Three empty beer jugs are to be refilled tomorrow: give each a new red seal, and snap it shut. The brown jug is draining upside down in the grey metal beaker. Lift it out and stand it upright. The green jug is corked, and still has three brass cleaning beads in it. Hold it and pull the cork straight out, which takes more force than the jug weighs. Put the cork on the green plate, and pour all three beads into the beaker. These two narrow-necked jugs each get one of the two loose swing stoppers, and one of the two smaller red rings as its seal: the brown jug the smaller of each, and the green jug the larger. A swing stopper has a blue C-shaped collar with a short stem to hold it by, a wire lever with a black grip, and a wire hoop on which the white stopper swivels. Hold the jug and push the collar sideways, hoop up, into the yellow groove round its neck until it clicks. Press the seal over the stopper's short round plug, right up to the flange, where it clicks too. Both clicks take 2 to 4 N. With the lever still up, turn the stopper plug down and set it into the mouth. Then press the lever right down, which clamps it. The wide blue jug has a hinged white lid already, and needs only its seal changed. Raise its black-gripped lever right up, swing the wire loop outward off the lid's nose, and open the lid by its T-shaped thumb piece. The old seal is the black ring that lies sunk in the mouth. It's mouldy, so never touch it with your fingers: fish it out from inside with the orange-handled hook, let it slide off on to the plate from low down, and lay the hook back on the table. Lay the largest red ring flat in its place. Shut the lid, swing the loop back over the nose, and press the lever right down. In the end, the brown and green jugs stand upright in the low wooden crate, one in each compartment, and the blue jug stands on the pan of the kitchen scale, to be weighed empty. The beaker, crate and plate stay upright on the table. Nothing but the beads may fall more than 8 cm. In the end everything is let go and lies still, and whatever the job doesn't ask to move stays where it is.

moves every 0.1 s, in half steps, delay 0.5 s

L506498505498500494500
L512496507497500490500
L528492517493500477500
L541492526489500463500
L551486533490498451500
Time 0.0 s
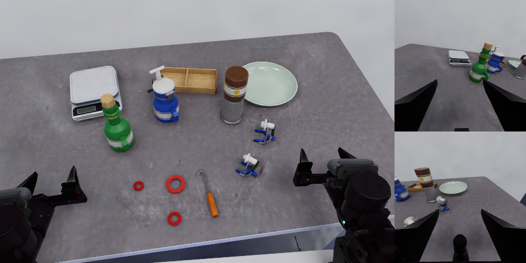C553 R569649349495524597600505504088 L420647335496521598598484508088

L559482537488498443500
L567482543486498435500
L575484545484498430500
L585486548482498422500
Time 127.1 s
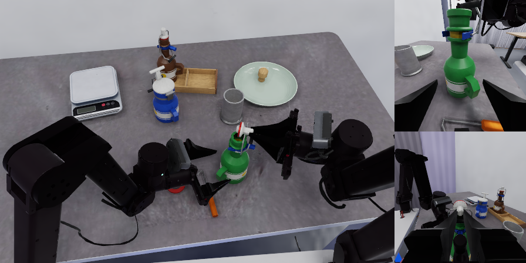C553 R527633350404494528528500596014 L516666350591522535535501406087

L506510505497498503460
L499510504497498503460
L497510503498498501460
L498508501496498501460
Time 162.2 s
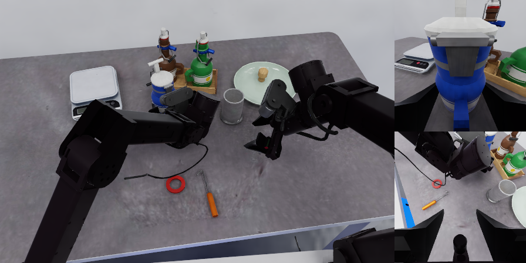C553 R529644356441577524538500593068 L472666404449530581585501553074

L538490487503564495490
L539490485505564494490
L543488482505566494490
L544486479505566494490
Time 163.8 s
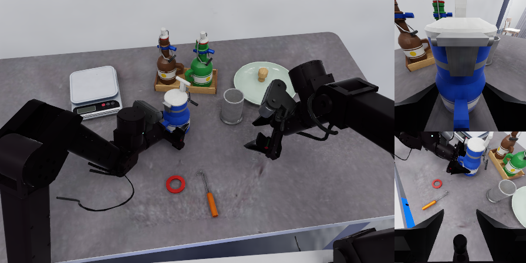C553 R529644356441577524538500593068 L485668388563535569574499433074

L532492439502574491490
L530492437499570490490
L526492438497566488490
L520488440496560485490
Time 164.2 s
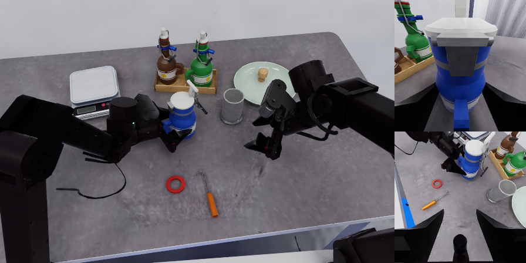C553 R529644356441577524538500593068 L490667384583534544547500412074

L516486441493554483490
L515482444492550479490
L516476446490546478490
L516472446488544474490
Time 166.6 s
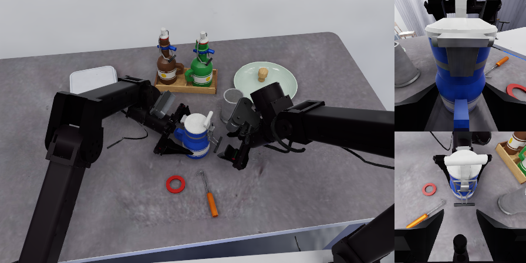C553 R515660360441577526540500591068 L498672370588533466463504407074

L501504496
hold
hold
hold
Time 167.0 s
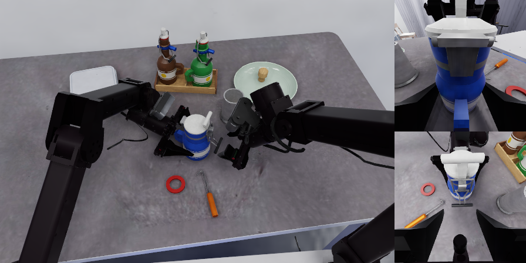C553 R515661361442577527541499591068 L498672369589530465463502407074

hold
hold
R498502501
R495506504
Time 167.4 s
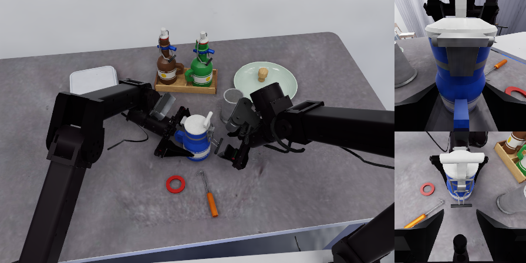C553 R515661361442577527541499591068 L499672369589529465463500407074

R488514508
R482520509
R482518511
R484514511
R488510510
R490506507
R493500506502502501478
R497498505502502501478
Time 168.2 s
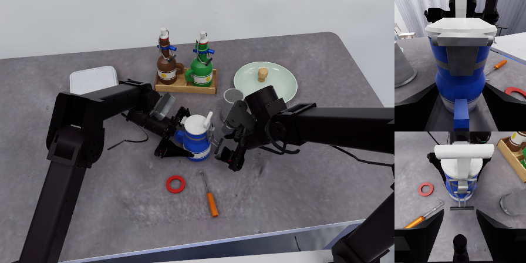C553 R513665361443578526541500591068 L499672369589529465463500407074

R499498502502500499488
R497498497
R498498499
R497498497
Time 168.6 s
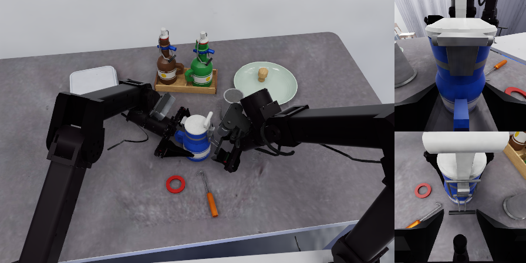C553 R511667362443577527541499591058 L499672369589529465463500407074

R503494495501498502506
R507490494
R514480490
R519470488
R518464489
R514460490 L497500503
R507458494 L497500503
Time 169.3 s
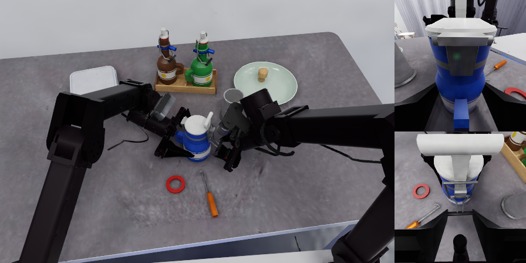C553 R512667363443577528542498591050 L499672368589529464463500407074

R503454495
R495452497 L497500503
R490450501497500505500 L497500503
R484452503498500507500 L497500503
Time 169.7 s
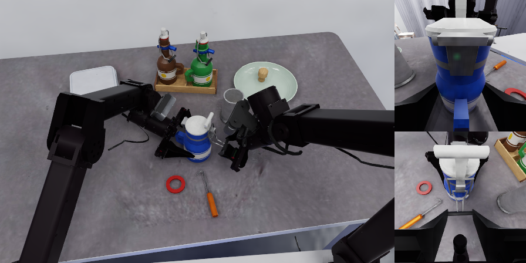C553 R516663361444578529542497591050 L499672368589529464463500407074

R479450506500500508500 L497500503
R479452506502500508500 L497500503
R481454506502500508500 L497500503
R485466504502500508500 L497500503
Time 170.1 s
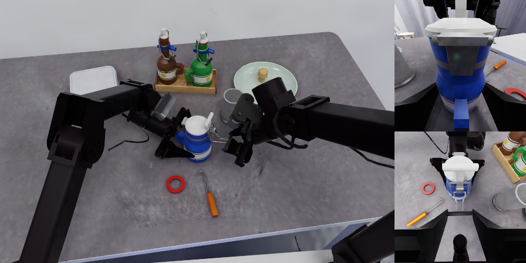C553 R517656360445579527542497591050 L499672368589529464463500407074

R490476501500500506500 L497500503
R492480502500500506500 L497500503
R492480502500500508500 L497502503
R490480503500500508514 L497502505
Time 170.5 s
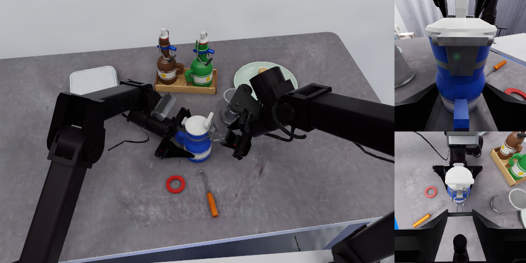C553 R515650361445579528542497591050 L499672368589529464463500407074

R490480503500500508514 L497502505
R497488503501500504508 L495500504
R504504501 L495500504
R504506501 L497500503
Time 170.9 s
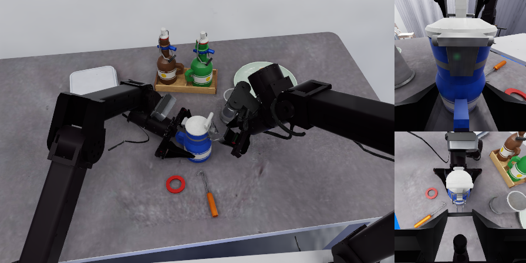C553 R515650361445579527542498591050 L499672368589529464463500407074

R504506501 L497500503
R504506501 L497500503
R504504501 L497500503
R499502502 L497500503
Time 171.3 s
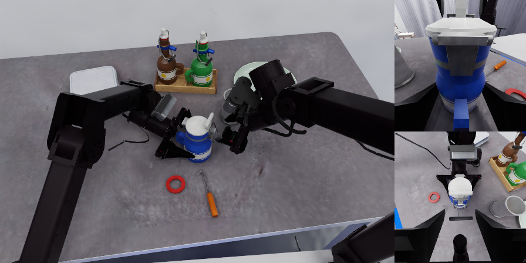C553 R513646362442576527542499591063 L499672368589529464463500407074

R491500505499500496500 L497500503
R479492508498500494500 L497500503
R470486513498500492500
R472488512495500491500
R477492509496500493500
R488496503
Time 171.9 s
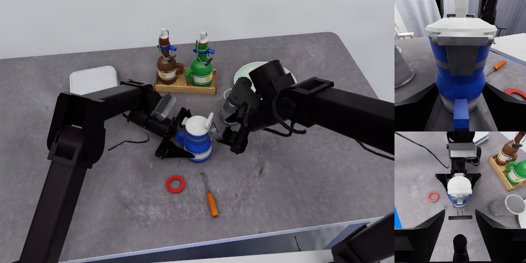C553 R513647362443578527542499591063 L499672368589529464463500407074

hold
hold
hold
hold
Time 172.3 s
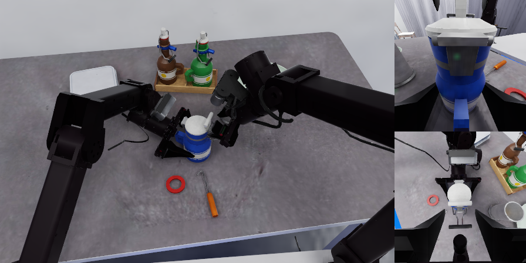C553 R508644364447581526541498591063 L499672368589529464463500407074

R500504500500498500487
R500508500502496501487
R496512501502494501492
R494516502501494502500
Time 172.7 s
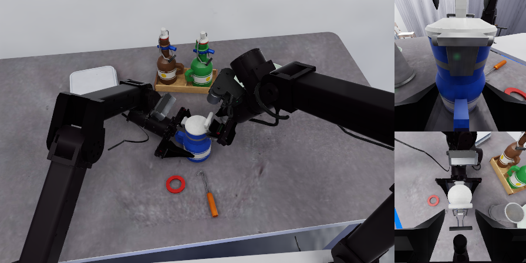C553 R507644364447581525541499591063 L499672368589529464463500407074

R492512502
R492512500
R494506500501496502483
R498504499501498502483
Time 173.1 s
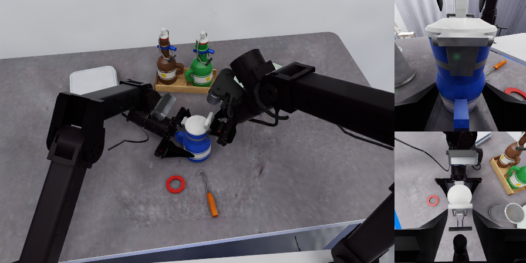C553 R507645365447581525541498591050 L499672368589529464463500407074

R497502497501498502491
hold
hold
hold
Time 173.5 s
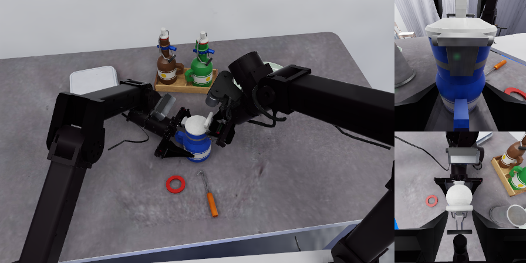C553 R506647365447581525540498592042 L499672368589529464463500407074

R503502497499498498500
R507500496498498494500
R514500492494500487500
R520500490493500481500
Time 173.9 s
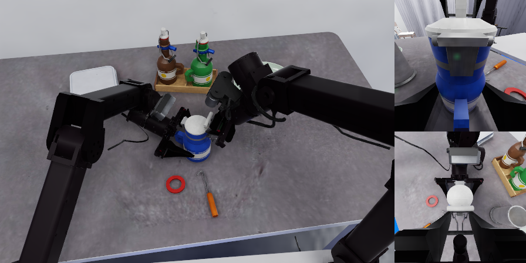C553 R506647365446580525539498592036 L499672368589530465463500407074

R526502488490498480500
R527504486490498480507
R525506486492498479500
R526508488492500479500
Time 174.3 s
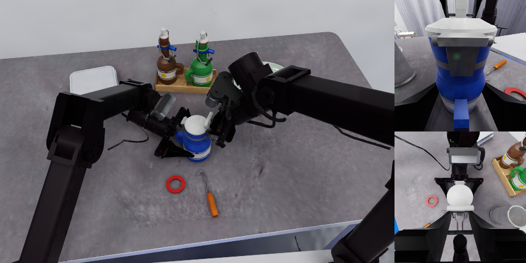C553 R507647365448582524539498592036 L499672368589530465463500407074

R518508491494500485500
R514508492495498491500
R511506495498498494524
R509506495498498494524
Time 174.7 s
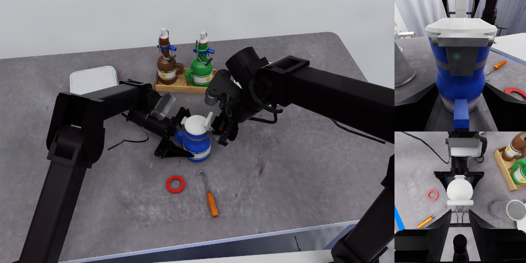C553 R510646364456587520539498592036 L499672368589530465463500407074

R505504496499500496514
R504502499
hold
hold
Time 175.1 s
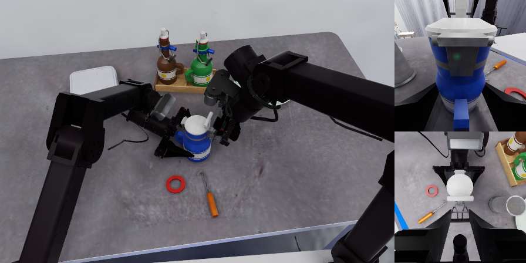C553 R511647363460590519538498592046 L499672368589530465463500407074

hold
hold
hold
R498494501501500504500
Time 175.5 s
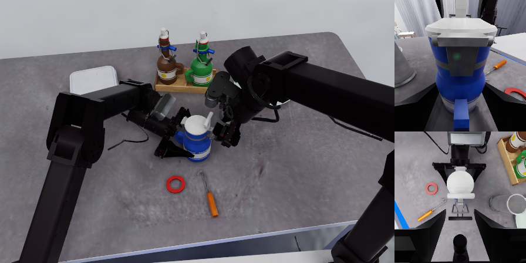C553 R512647362462591518538498592059 L499672368589530465463500407074

R496492501502500508500
R490478503507500517500
R485466504510498526500
R481456506514498533500
R479454506515500537500
R480460504511500530500
R483468505507500525500
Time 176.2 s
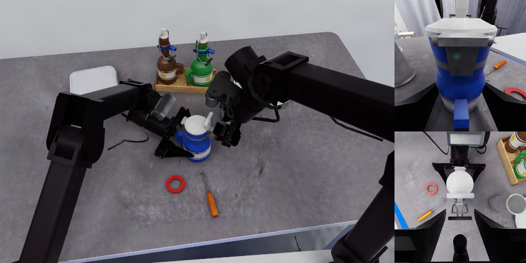C553 R512646363459589520539497592059 L499672368589530465463500407074

R490484501504500513500
R496492499502500508500
R498494499
R498496499
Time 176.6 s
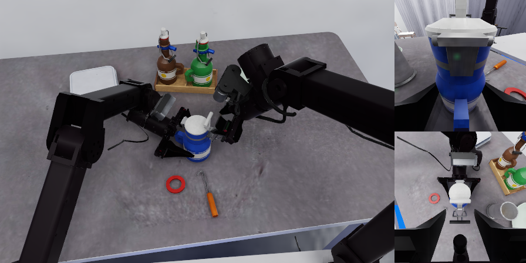C553 R509639364443578527539497592059 L499672368589530465463500407074

R498496499
R498496499
R498496499
hold
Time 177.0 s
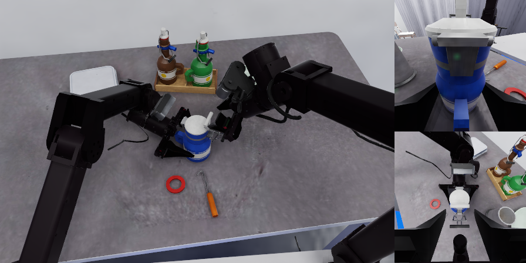C553 R508638364439574528539497592059 L499672368589530465463500407074

hold
hold
hold
R494504502498498499500
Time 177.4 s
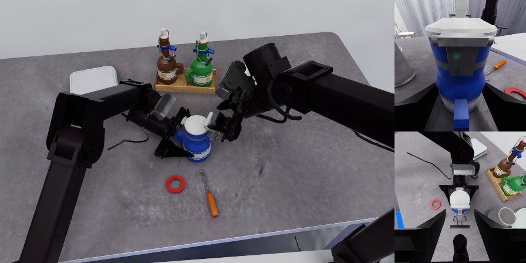C553 R508637364438574528539498592059 L499672368589530465463500407074

R491508505
R485516506
R479518508
R481514507
R488512508
R495508506502502499480
